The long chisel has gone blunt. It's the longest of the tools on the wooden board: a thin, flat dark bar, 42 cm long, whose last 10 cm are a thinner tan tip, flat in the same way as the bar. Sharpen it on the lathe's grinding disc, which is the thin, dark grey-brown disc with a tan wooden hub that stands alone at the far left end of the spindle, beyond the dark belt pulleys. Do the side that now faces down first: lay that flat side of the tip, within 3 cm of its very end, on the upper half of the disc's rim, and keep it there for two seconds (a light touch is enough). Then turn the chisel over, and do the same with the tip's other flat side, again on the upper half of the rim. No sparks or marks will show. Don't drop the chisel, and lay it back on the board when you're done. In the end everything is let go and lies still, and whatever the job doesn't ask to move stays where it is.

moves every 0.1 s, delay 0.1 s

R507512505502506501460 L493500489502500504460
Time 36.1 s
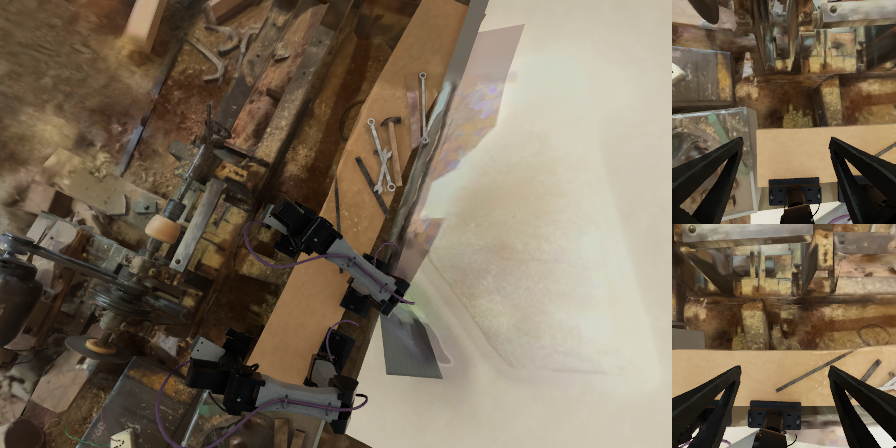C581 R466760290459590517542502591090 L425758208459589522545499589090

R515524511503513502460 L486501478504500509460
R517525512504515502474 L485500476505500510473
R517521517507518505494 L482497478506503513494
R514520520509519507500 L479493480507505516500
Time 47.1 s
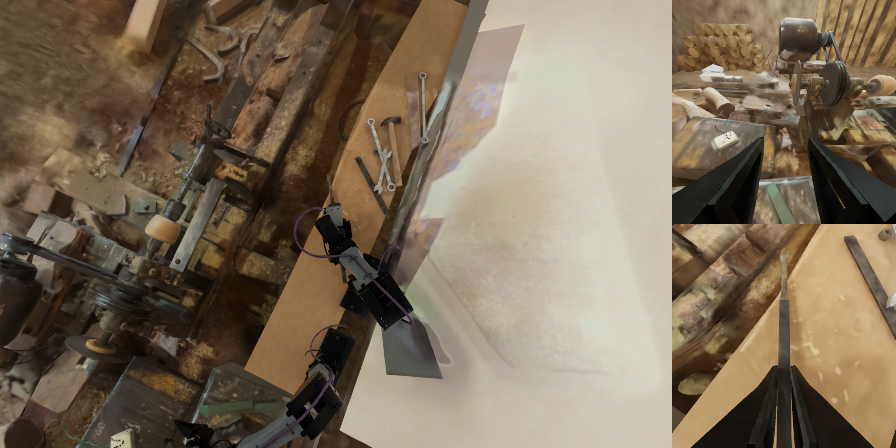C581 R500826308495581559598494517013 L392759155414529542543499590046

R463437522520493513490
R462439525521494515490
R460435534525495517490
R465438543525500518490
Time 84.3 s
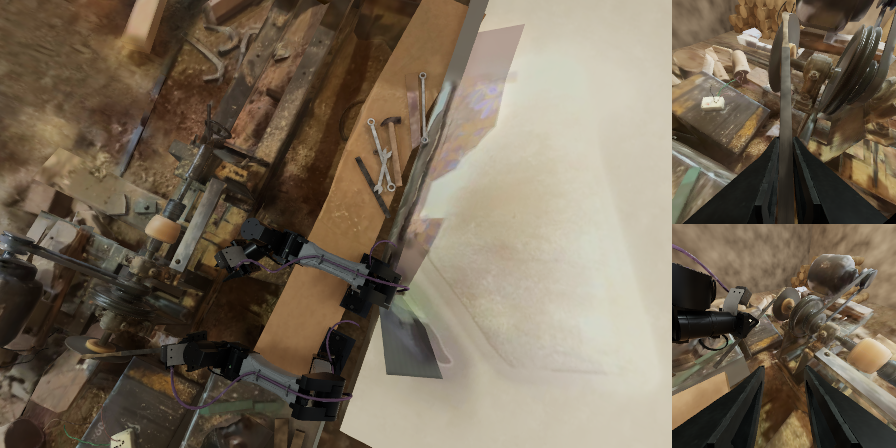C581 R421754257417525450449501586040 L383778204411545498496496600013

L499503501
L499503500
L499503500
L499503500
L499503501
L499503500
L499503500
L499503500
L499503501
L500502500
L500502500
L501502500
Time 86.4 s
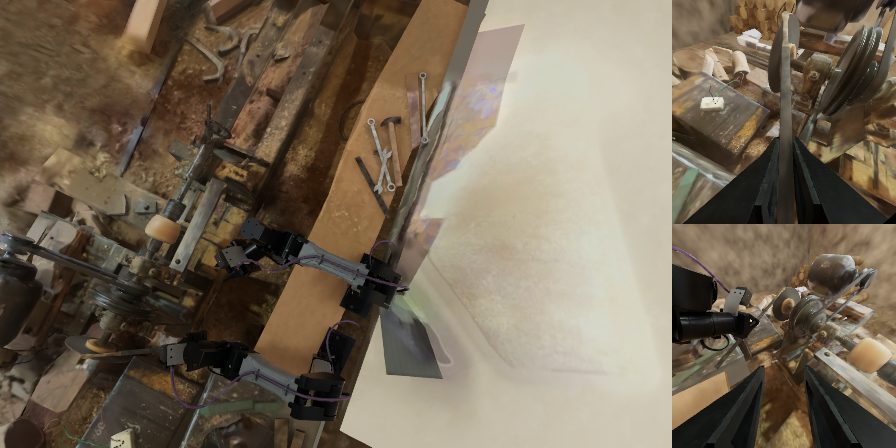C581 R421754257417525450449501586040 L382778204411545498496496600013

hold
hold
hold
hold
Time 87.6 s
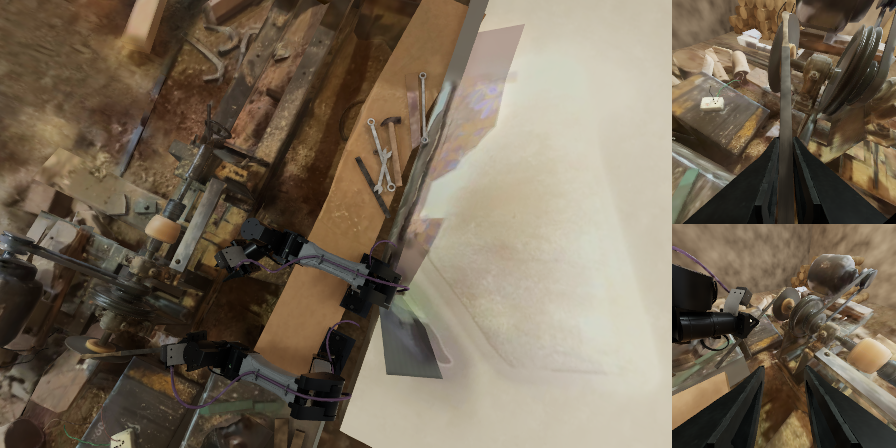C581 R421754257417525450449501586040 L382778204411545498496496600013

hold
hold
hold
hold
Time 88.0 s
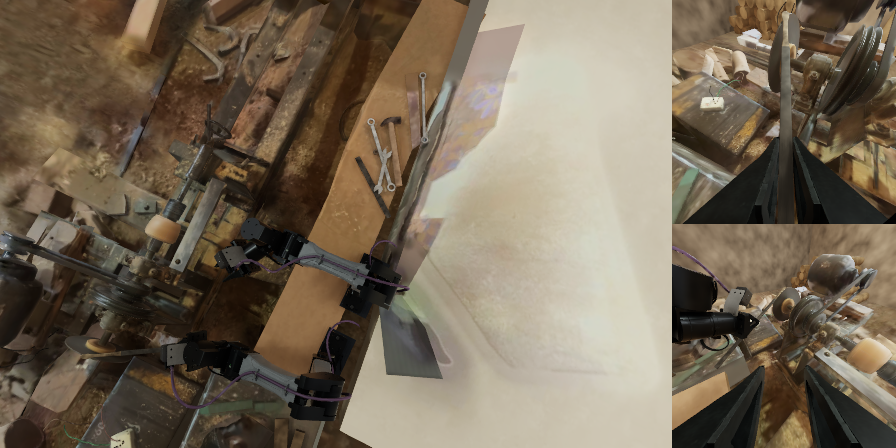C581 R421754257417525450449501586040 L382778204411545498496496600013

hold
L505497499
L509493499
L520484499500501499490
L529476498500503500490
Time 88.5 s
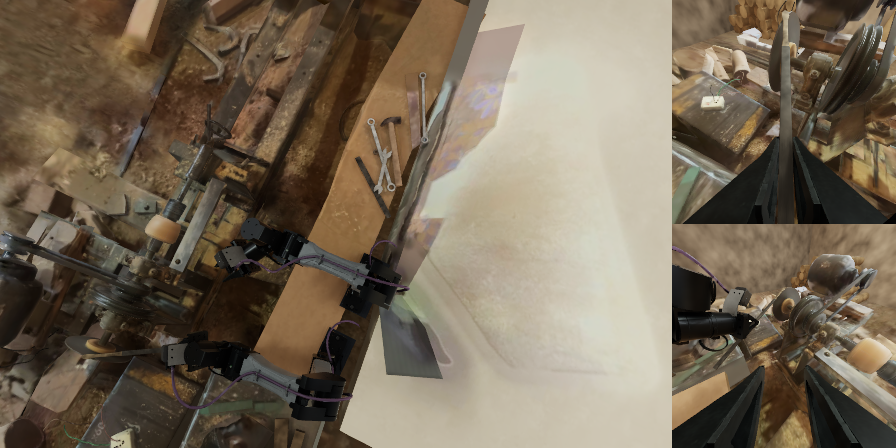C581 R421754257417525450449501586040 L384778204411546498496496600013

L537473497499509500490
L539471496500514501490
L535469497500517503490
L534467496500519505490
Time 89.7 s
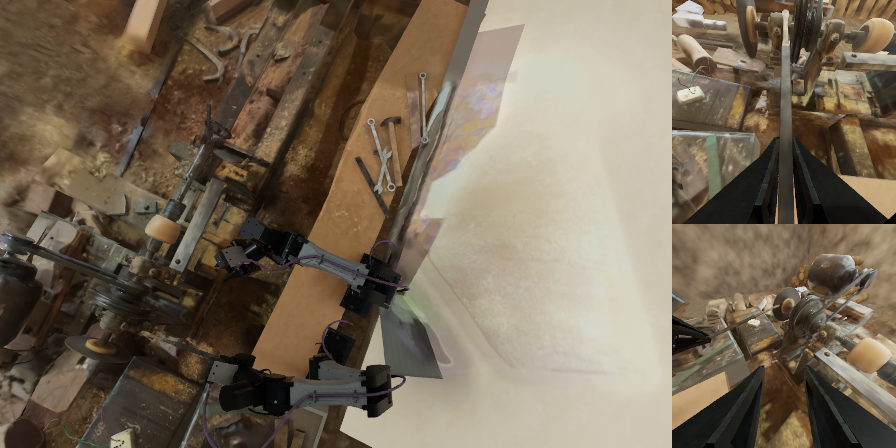C581 R421754257417525450449501586040 L419774198426560531536496593013

L533497522499532508490
L532501528499534509490
L531503530499535509490
L530506531500535509490
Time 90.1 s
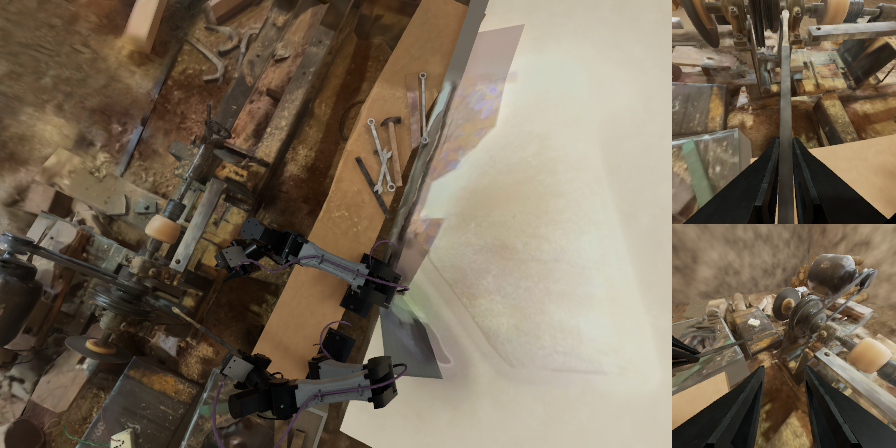C581 R421754257417525450449501586040 L430780201439563548559496581013

L529507531500534509490
L518500523501525510490
L517502524502525509490
L517504527502526509490
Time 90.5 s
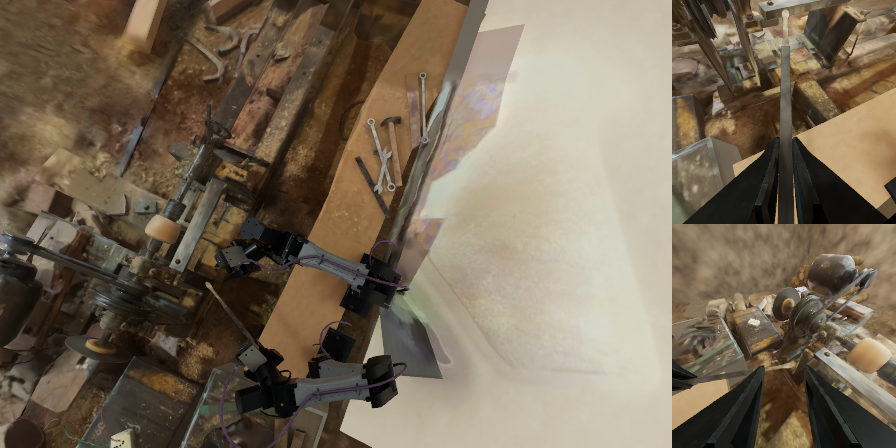C581 R421754257417525450449501586040 L440787207454565560578497563013

L514502524503522509490
L515505525504523508490
L516507526504524508490
L512503524505521508490
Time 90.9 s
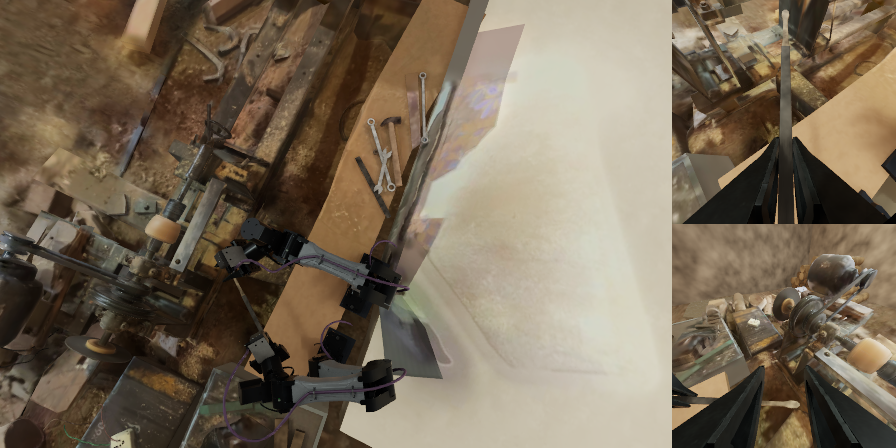C581 R421754257417525450449501586040 L446794213467566567589498546013

L513506525505522507490
L513507526505523508490
L510503525506520508490
L510506525506520508490
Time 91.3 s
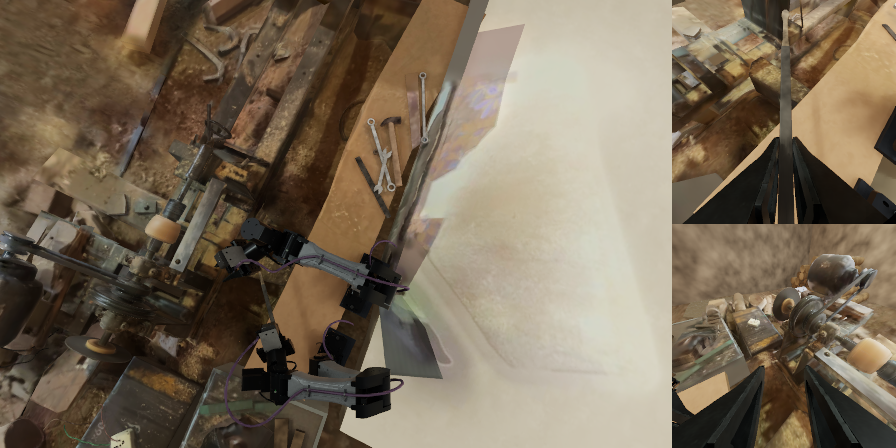C581 R421754257417525450449501586040 L454802219486568572597495524013

L510508526506521508490
L507504524507519508490
L508507525507519507490
L509510526507520507490
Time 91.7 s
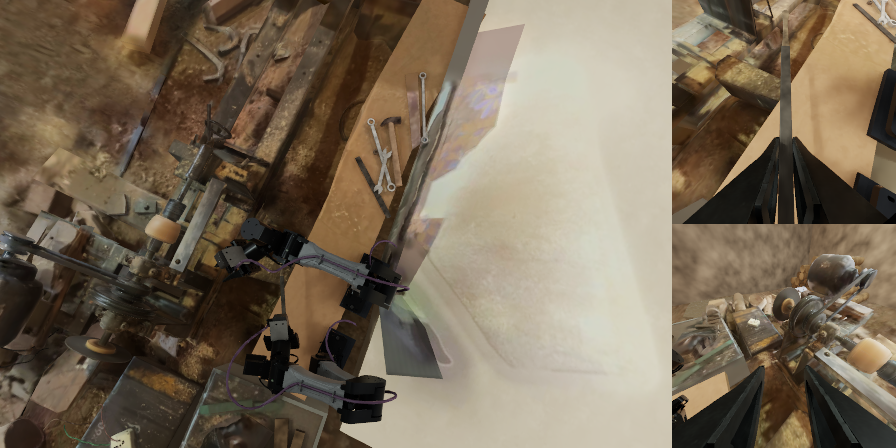C581 R421754257417525450449501586040 L459809224498569572600495507013

L508507525507518507490
L508510524507518506490
L507513526507519506490
L507513525507518505490
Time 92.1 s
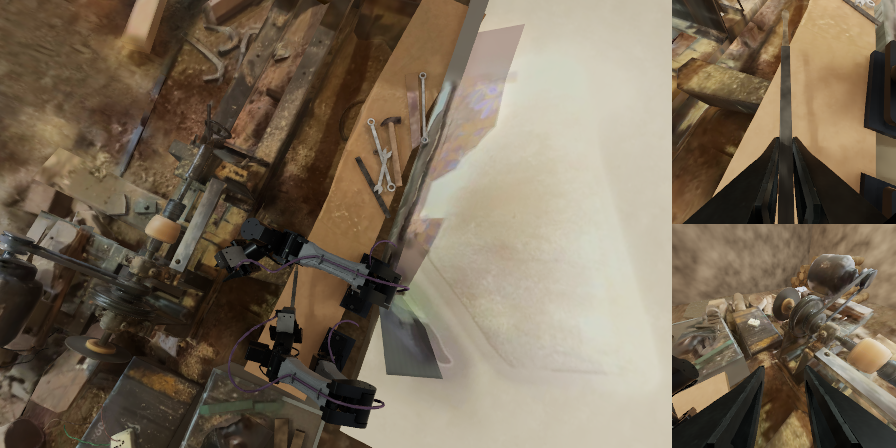C581 R421754257417525450449501586040 L465817229515570570599493486013

L506517523507516505490
L501516520508512506490
L500516519508511506490
L498509517508508506490
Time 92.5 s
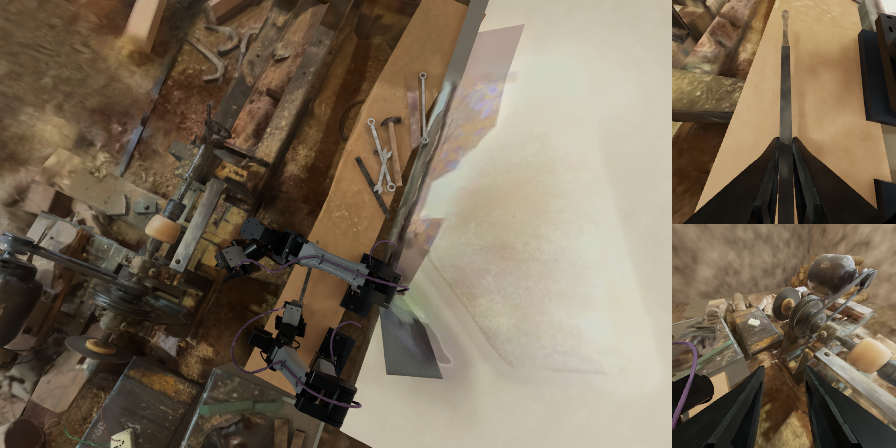C581 R421754257417525450449501586040 L470826232525570567596491473013

L494506515509506507490
L492505513509503506490
L493505511508502504490
L494503510508502504490
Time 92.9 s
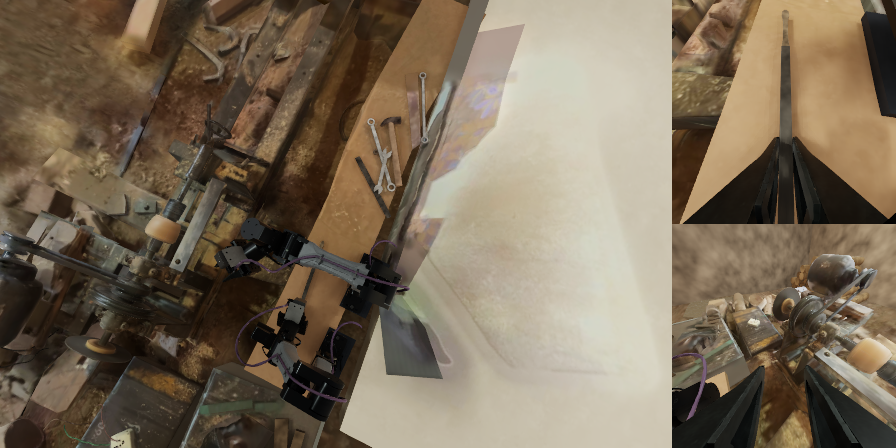C581 R421754257417525450449501586040 L471831234527570567595494469013

L494500509506502504490
L496503506504501503490
L497506504503501502490
L497509503502501502490
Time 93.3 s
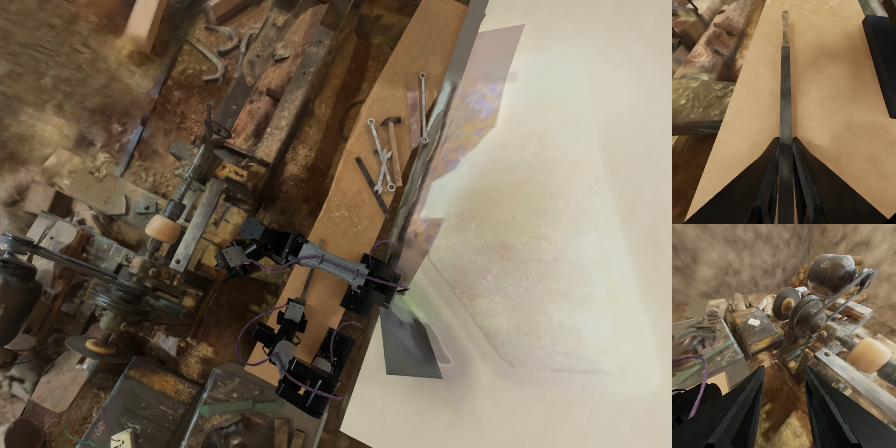C581 R421754257417525450449501586040 L470831236526566570595497468013

L498512502
L498512499
L499511497497500503490
L499511496496500503490
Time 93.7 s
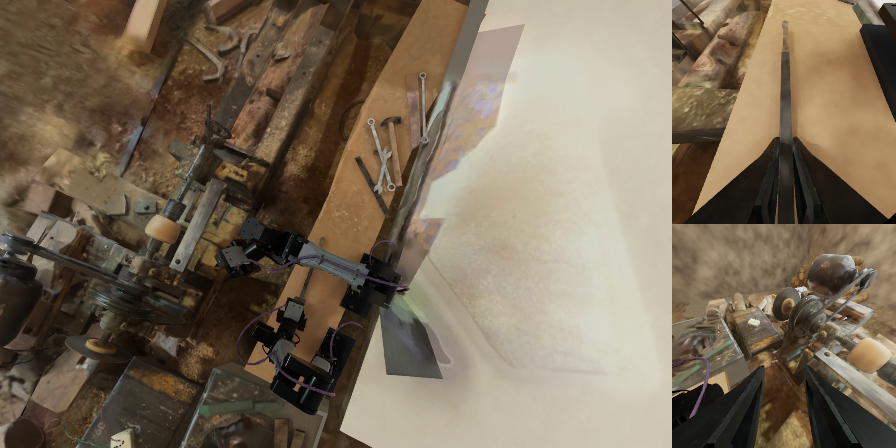C581 R421754257417525450449501586040 L470831238527562573594498467013

L499511495495500502490
L499511495494500502490
L499511495494500502490
L499511495494500502490
L499511495494500502490
L499511495494500502490
L499511495494500502490
L499511495494500502490
L499511495494500502490
L499511495494500502490
L499511495494500502490
L499506495494500502529
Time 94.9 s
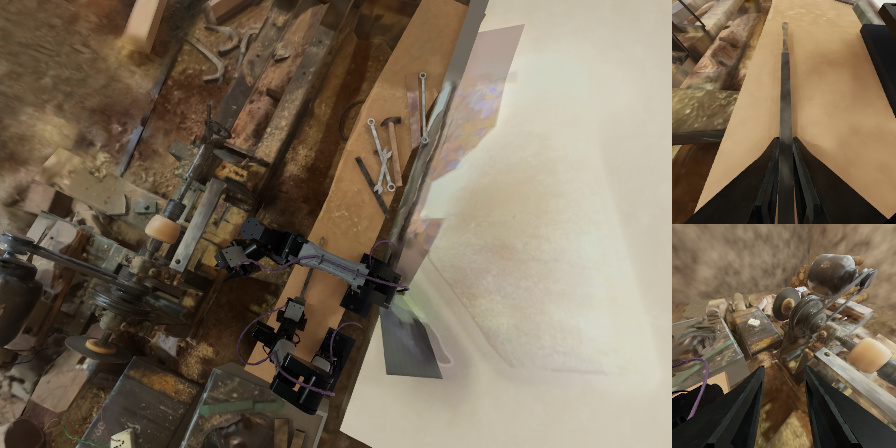C581 R421754257417525450449501586040 L470831238527562574594499467013

L499500494494500501529
L498497493494500502522
L496494493495499502500
L496476493
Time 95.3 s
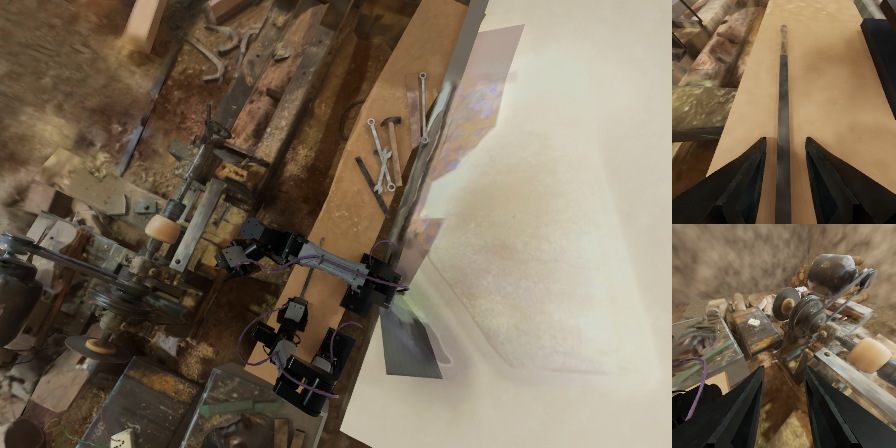C581 R421754257417525450449501586040 L470831236526565572594499466040

L494458493
L492440493
L498435490
L505435486498502494500
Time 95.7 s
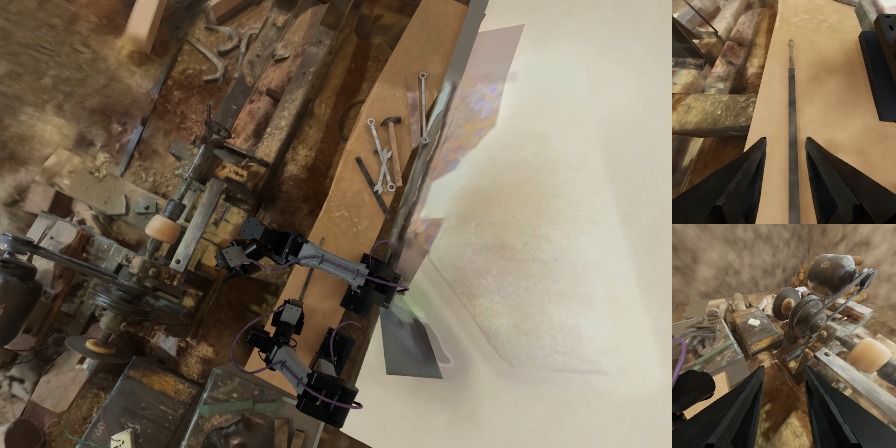C581 R421754257417525450449501586040 L466818235521566572595506468040

L510435484497502492500
L512455488498502492500
L514475492499502493500
L514491495499502493500
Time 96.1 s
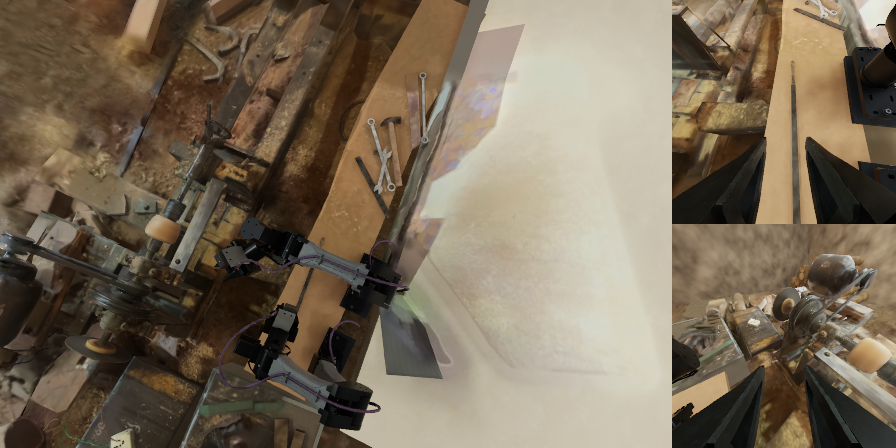C581 R421754257417525450449501586040 L465801232522567571594504467040

L508494498500501496500
L503494500
L501494501
L499494501
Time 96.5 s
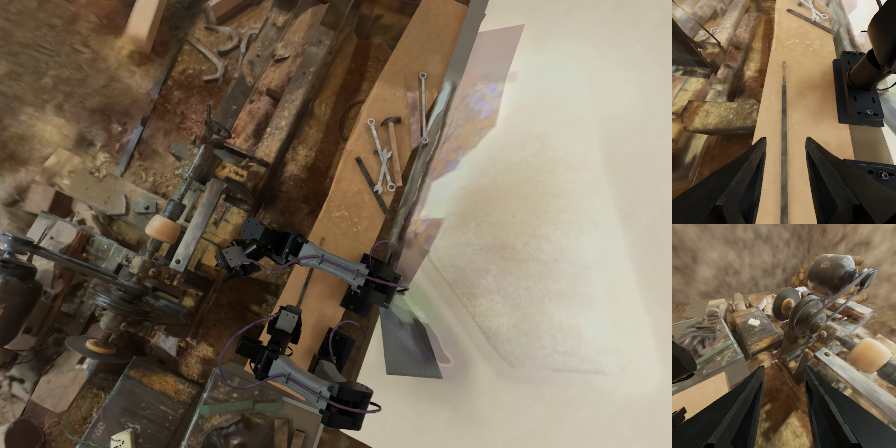C581 R421754257417525450449501586040 L468801231526567570594499466040

L498494501
L498494502
L499496502
L499497502
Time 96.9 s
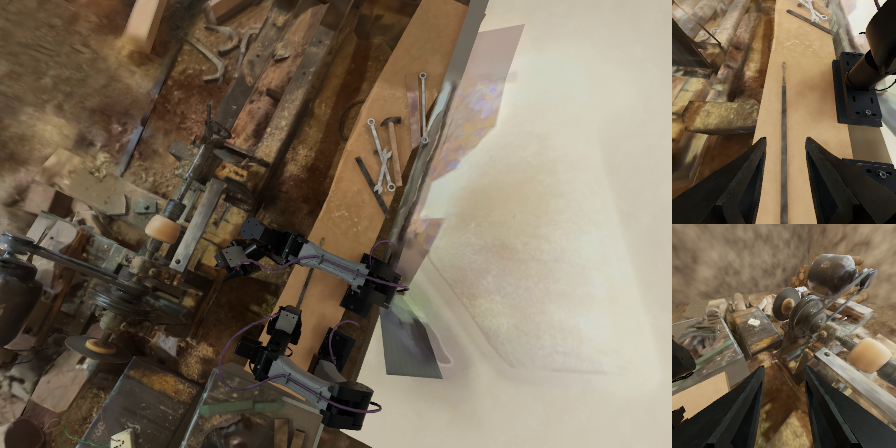C581 R421754257417525450449501586040 L468800231526567570594499466040

L500498502
L500499501
hold
hold
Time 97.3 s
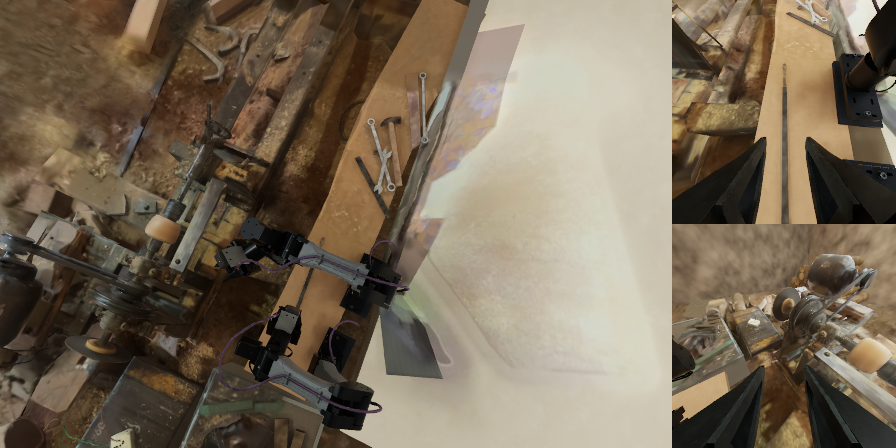C581 R421754257417525450449501586040 L467799231525566570594500466040

hold
hold
hold
hold
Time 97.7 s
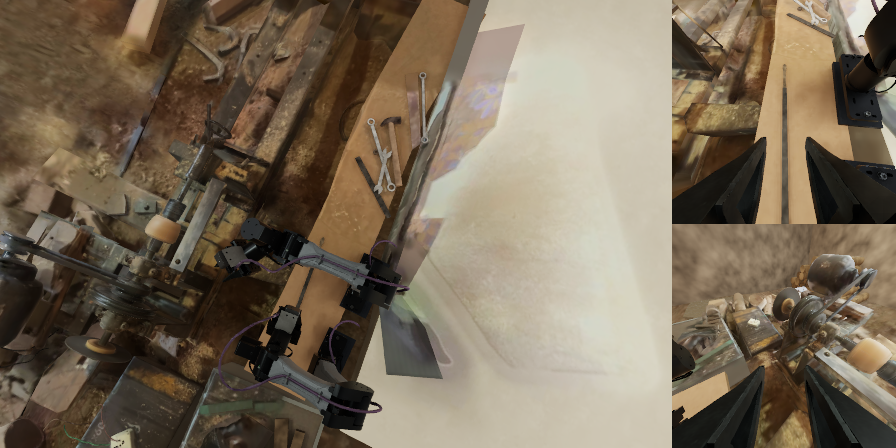C581 R421754257417525450449501586040 L467799231525566571594500466040

hold
hold
hold
hold
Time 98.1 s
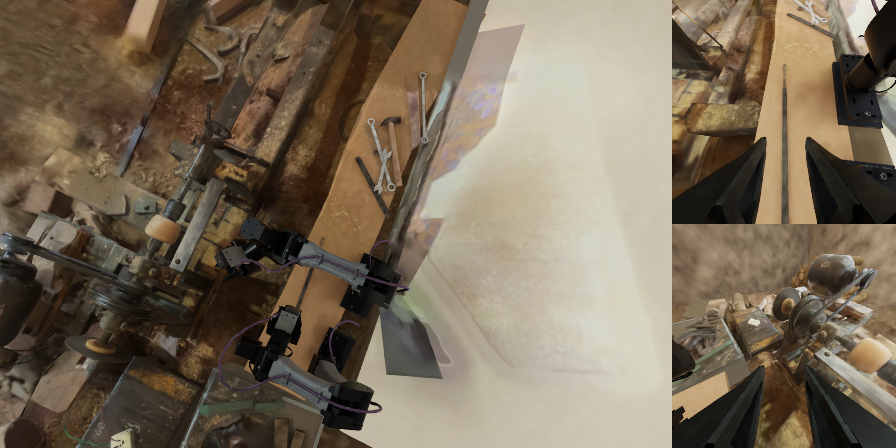C581 R421754257417525450449501586040 L467799231525566571594500466040

hold
hold
hold
hold
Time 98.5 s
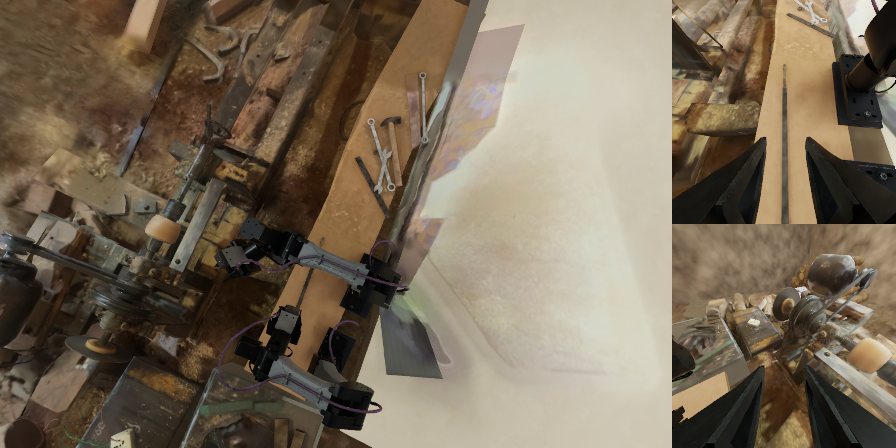C581 R421754257417525450449501586040 L467799231525566571594500466040

done
